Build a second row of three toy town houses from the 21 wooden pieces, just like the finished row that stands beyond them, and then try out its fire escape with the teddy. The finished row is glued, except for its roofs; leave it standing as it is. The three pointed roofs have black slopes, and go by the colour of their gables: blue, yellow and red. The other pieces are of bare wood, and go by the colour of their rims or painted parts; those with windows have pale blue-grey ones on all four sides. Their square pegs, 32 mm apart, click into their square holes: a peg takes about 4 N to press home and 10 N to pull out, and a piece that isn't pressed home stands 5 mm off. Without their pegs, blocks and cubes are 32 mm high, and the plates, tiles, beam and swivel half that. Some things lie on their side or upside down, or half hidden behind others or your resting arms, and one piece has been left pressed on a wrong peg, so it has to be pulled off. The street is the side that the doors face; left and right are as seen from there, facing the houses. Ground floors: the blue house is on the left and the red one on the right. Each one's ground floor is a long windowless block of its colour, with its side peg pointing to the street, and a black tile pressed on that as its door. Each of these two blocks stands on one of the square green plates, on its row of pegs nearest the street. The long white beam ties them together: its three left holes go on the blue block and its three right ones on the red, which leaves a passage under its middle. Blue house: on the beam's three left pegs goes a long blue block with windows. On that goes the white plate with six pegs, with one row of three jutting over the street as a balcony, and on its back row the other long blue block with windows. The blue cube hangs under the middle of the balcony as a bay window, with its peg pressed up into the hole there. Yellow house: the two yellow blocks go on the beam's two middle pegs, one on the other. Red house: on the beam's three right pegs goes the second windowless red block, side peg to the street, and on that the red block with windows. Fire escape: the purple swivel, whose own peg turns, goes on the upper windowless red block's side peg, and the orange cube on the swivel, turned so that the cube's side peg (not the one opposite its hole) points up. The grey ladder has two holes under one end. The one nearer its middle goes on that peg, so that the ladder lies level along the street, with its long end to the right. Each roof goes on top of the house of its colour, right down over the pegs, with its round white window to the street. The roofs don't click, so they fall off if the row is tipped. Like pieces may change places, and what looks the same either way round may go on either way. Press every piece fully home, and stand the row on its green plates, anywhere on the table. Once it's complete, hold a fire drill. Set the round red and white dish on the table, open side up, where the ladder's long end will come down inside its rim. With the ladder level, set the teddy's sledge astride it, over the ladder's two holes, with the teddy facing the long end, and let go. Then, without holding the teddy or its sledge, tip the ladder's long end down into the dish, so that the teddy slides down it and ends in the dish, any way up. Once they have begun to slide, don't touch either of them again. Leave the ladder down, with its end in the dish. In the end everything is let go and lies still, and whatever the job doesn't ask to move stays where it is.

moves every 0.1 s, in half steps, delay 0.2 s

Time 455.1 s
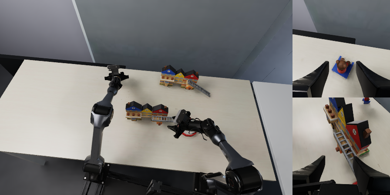C559 R539723343436565540552499585056 L454746447491557582599500511051

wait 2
L499516508500498500500
L498526515500496500500
L497538518
L495546515499496501500
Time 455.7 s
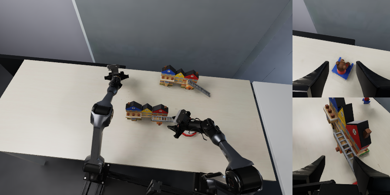C559 R539723343436565540552499585056 L454745447491556582599499511051

L496544511
L498536510
L499530508
L501528507
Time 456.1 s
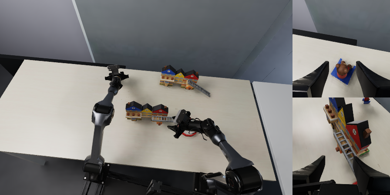C559 R539723343436565540552499585056 L453750450489556582599499513051

L501530507
L501530507
L501524504
L501518501
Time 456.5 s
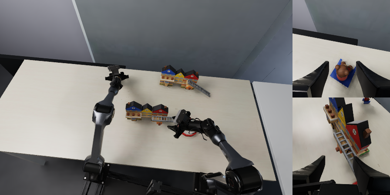C559 R539723343436565540552499585056 L453752451489556582599499514051

L500514500
L500514500
L500514500
L500512500
